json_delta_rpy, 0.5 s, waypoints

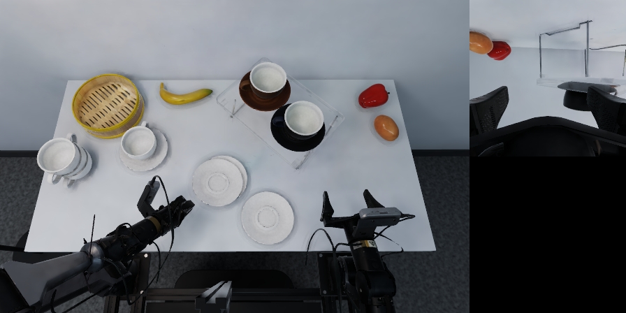R 180 -291 144, 95 2 -31, -4 100 -4, 99. L 170 132 65, 53 -52 -67, -48 47 -74, 8. Camera -6 -1 881, 37 0 -93, 0 -100 0

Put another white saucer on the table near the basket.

{"right": {"position": {"x": 0.0, "y": -0.2, "z": 0.2}, "rotation": {"roll": -0.1, "pitch": 0.0, "yaw": 0.0}}, "left": {"position": {"x": 31.5, "y": -29.8, "z": -28.3}, "rotation": {"roll": -5.7, "pitch": -5.5, "yaw": 0.2}, "grip": 0.24}}
